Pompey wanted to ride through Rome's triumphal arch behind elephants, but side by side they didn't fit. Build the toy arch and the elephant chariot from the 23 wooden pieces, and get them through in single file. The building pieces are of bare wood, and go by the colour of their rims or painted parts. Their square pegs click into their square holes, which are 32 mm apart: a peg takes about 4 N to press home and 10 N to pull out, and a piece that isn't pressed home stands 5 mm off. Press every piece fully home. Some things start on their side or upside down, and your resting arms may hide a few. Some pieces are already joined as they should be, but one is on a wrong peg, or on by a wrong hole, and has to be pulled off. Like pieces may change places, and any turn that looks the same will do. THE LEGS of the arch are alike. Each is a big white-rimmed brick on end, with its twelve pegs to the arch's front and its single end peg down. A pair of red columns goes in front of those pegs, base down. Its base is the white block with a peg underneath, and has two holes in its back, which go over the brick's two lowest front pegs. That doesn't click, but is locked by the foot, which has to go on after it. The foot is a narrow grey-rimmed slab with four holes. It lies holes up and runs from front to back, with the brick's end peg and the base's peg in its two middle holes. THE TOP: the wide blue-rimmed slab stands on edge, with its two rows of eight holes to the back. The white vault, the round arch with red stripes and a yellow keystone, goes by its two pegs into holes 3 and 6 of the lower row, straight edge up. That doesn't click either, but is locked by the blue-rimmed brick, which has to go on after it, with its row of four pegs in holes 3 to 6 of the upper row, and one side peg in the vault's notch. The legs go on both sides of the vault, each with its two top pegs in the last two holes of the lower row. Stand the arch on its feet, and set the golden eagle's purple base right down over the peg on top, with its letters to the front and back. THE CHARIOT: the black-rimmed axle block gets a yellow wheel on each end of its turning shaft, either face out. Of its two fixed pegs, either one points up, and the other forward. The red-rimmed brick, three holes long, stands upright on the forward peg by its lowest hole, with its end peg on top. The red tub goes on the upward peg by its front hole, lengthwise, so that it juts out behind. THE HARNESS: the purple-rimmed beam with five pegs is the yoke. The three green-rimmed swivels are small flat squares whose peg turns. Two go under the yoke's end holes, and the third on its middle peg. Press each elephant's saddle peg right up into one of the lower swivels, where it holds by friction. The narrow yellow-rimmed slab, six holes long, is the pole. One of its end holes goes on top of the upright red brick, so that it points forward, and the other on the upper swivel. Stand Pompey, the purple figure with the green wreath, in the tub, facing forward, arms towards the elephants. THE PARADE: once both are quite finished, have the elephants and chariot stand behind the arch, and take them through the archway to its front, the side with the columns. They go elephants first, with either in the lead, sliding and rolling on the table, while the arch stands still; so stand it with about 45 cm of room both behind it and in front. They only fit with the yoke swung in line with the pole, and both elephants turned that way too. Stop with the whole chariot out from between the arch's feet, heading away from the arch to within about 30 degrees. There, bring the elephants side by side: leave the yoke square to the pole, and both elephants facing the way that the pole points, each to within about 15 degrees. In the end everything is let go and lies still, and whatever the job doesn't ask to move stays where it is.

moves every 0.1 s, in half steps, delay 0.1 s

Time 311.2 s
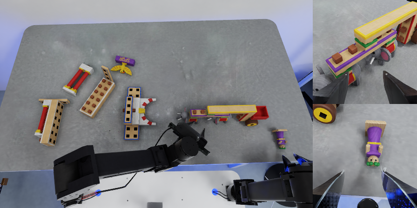C567 R626700280491562578600502509046 L540687307559543568576500435044

R511514506507508497500
R511512504506508499500
R509510504506508499500
R507510506506506499500
R507510506506506499500
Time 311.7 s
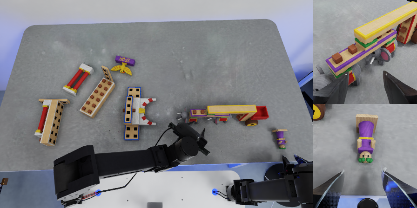C567 R629704281497560580600500504046 L540687307559543568576500435044

R507508506506506501500
R503502505506504501500
R501498504
R499496504
R500496502
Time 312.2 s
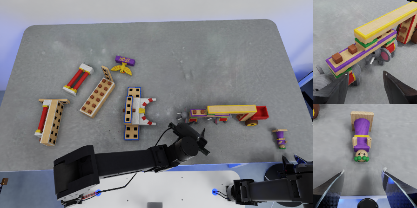C567 R630706281499558581600499502046 L540687307559543568576500435044

R500496502
R497496503
R497498503
R498498502
hold
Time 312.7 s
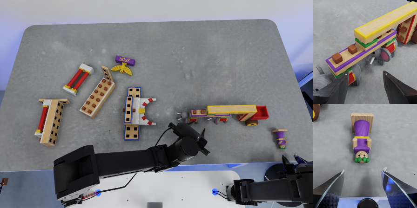C567 R630705281499557582600500501046 L540687307559543568576500435044

R498504508
R499510514
R501516525
R502518527502498500500
R503518525
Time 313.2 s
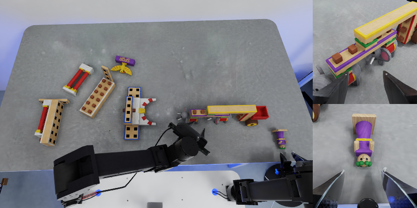C567 R629707284498557582600500502046 L540687307559543568576500435044

R503512515
R503508513
R503508513
R501510515
R503510513
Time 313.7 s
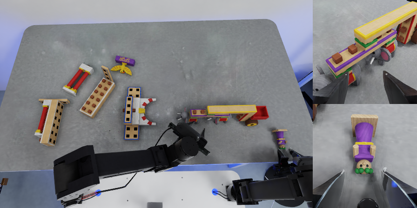C567 R629710288497557582600501503046 L540687307559543568576500435044

R503510513
R503508513
R503506507
R502502502
hold
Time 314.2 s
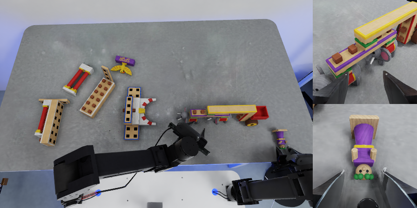C567 R630711291497556583600501503046 L540687307559543568576500435044

hold
hold
hold
R502502500498500498460
R502502500498500498460
R500502498500500500468
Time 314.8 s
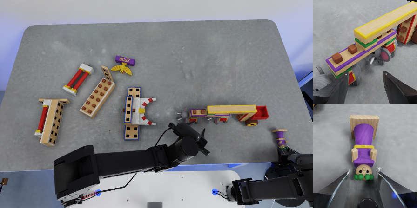C567 R630711291498556583600500502028 L540687307559543568576500435044

R500502498500500500479
R500502498498500500479
R500502498498500500479
R498466500
R496432501496498499490
R477422511486488497490
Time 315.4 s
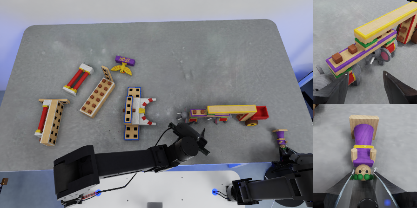C567 R629708291498557582600500502023 L540687307559543568576500435044

R455438519474480498490
R439456516467474499490
R441464510466474497490
R446474503467474493490
R455478501469474491490
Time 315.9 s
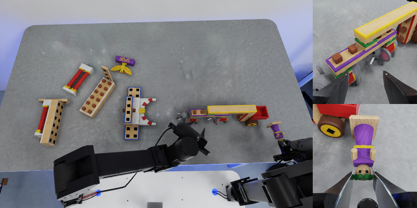C567 R619695294488574567598498520023 L540687307559543568576500435044

R464480498470474489490
R469480500470474487490
R474480498470474485490
R478482497471474484490
R482480496471474484490
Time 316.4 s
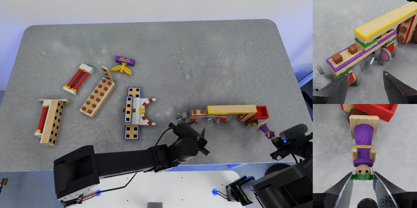C567 R611691294484589543591496542023 L540687307559543568576500435044

R487478495473474482490
R489476496474472480490
R491476496474472480490
R495474497476472479490
R497474497476474479490
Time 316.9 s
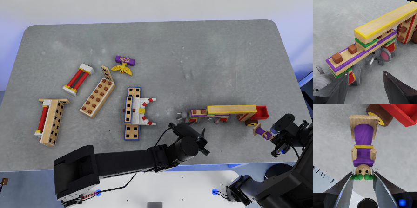C567 R608687293491598519578495562023 L540687307559543568576500435044

R498470498476474477490
R500468500476472477490
R502466502479472475490
R503466503481472475490
R505464505481474473490
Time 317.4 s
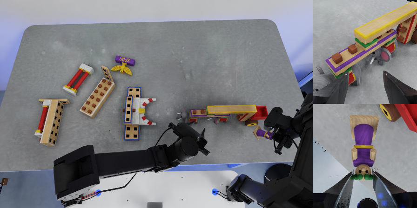C567 R607680294507600501561495579023 L540687307559543568576500435044

R505462507481472473490
R506460511482472472490
R505458513484472470490
R504458517486474470490
R506458520486474470490
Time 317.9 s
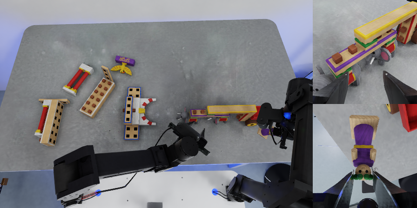C567 R608672297529595491540496592023 L540687307559543568576500435044

R505460526486472468490
R504460529489472467490
R504464540491472467490
R502466547493472468490
R498478557493472466490
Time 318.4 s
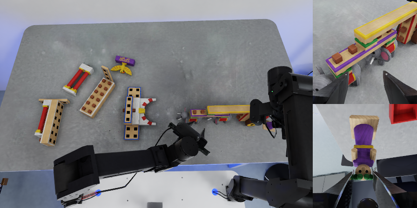C567 R608664304553585492517498599023 L540687307559543568576500435044

R496484558495474466490
R497490542499484477490
R501506525501492486490
R501518513502496492490
R500526510501496494490
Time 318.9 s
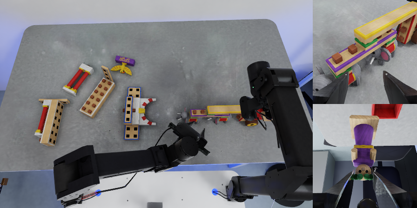C567 R606664313567574498502500600023 L540687307559543568576500435044

R500522510501496494490
R502516511501496494490
R502512509501498494490
R503510507
R501510506501498494490
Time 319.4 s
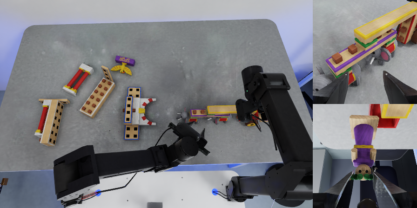C567 R606669315569573500500501600023 L540687307559543568576500435044

R501510506501498494490
R501508506
R503502505
R503498503
R504496501
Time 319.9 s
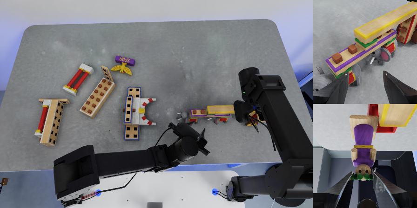C567 R606671315570572500499501600023 L540687307559543568576500435044

R504496501
R504496501
hold
hold
hold
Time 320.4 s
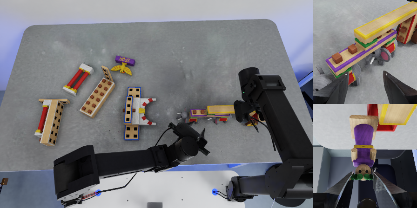C567 R606671316570571501499500600023 L540687307559543568576500435044

hold
R500500518
R502500539498500502490
R503504546
R502508539497500503490
R499514522
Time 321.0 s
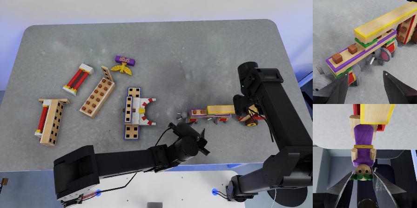C567 R607672322571571499499501600023 L540687307559543568576500435044

R497520512
R497524503
R496528501
R496526501
R496524501
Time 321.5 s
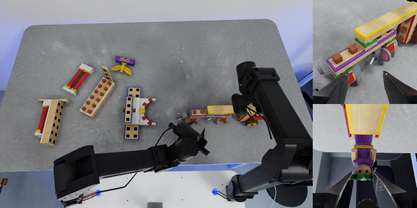C567 R607676324570571499499502600023 L540687307559543568576500435044

R495520503
R497520503
R498520502
R496520501
R496514501
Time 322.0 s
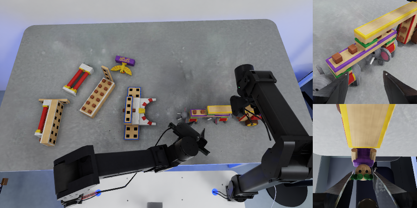C567 R607680324570571499499502600023 L540687307559543568576500435044

R496508501
R496506501
R496504501
R496504501
R498504500
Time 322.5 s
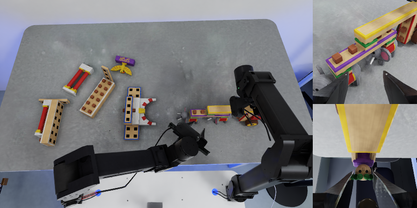C567 R607681324570571499499502600023 L540687307559543568576500435044

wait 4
R498502500500500502532 L486496516498498500500
R498502500500500502532 L474492533498494502500
R500500500500500500526 L459484549497490503500
R502498500500500498507 L449480555499488506500
L448478554497490505500
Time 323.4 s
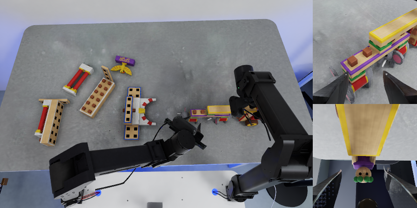C567 R606681324569573499499502600053 L535685313555545570579500438044

L463486537497494503500
R498494500 L460488534497494503500
R494490501 L453486539499494506500
R490488500 L443480547499490506500
R494488501 L455486537499492506500
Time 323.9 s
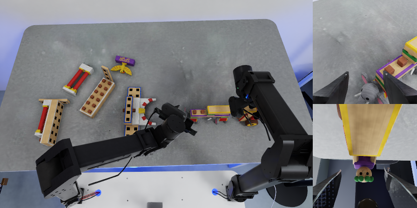C567 R605681324569572499498503600054 L524681324548548573583501445044

R478480506504502499500 L454488531497494505500
R463470511508502500500 L448486532497494505500
R452464512510504502500 L436478540497490503500
R466474505508504502500 L451486530497492503500
R467488511512508503500 L450490524497494505500
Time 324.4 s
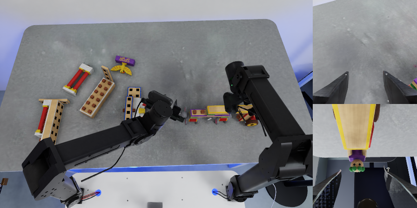C567 R599675326569572502498498600054 L512678333540550576588502452044

R462496523519512506500 L441488526497492505500
R456498532525512507500 L432480531497490505500
R467500522519510506500 L448486524497492503500
R467500522519510508500 L449488518495494503500
R460500526523512509500 L441486520495492503500
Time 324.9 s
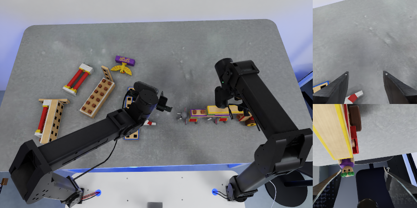C567 R591675331568573507505486599054 L499675340533553578591503459044

R453502531525514509500 L428482523495490503500
R464502523519510508500 L444488515497492503500
R465502519518510510500 L445488509497494505500
R460502522522512511500 L437488509495492505500
R449504528526514514500 L424484512495490503500
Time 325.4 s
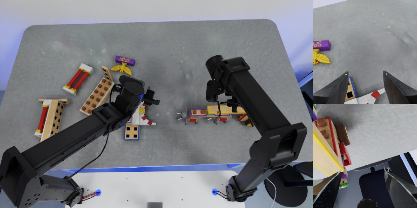C567 R582675336565575513513472595054 L485671344526556579594504466044

R460504522520512510500 L443488508495492503500
R461502520520512510500 L446488503495492503500
R456502523520512512500 L436488501495492503500
R447504526523514515500 L423478504496490501500
R459504518518512512500 L442486502498492502500
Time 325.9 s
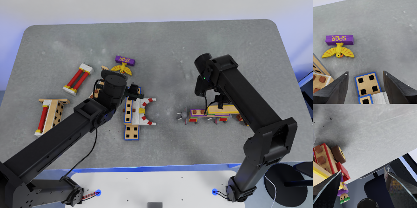C567 R572676341561577520522460589054 L469668347517559579597504475044

R459504518518512512500 L446490495495492503500
R453504519520512512500 L437486491495490503500
R444504521523514515500 L422484490493488503500
R455504517519512514500 L442490492496492501500
R455504517519512516500 L446492486496492501500
